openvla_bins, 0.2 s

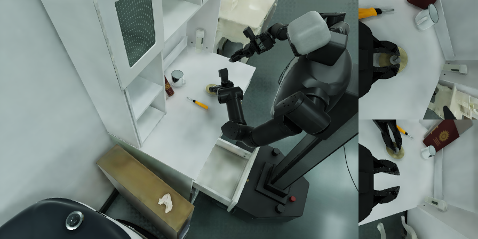R 346 -406 1442, -61 15 78, 46 -73 51, 37. L 231 -216 1467, -24 -23 94, 95 -25 18, 27. Camera 1118, 0 -57 -82

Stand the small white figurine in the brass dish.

128 128 128 128 128 128 105 130 128 116 128 129 127 116
